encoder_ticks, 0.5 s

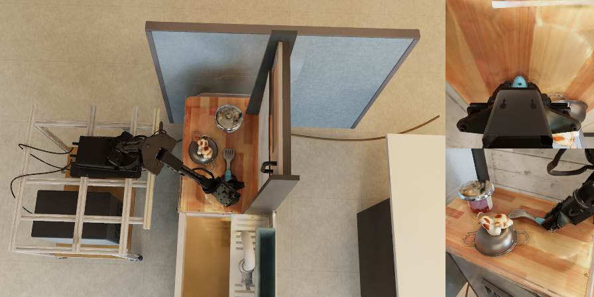R joints -22 29 13 31 65 46, 325 -44 17, -3 51 -86, -100 -7 0, 19. Camera 333 -344 1420, -2 28 -96, 100 10 0
1795,2377,2198,2401,2789,2572,19

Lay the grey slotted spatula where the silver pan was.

1772,2381,2195,2404,2794,2571,33
